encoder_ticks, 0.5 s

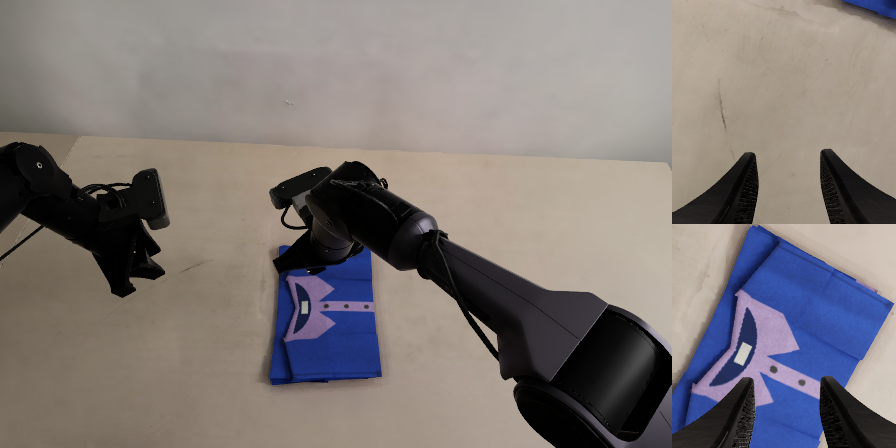R joints 40 115 -100 -6 63 16, 337 25 163, 25 13 -96, 53 -85 3, 35. L joints 6 88 -66 -18 67 80, 305 280 176, 13 -27 -95, -90 -43 0, 35. Camera 9 -12 708, 58 4 -81, 7 -100 0
2499,3358,910,1974,2769,2230,35,2118,3049,1302,1839,2815,2957,35

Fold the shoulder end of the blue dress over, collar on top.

2240,3185,1160,2216,2734,1426,36,2118,3049,1302,1839,2815,2957,36
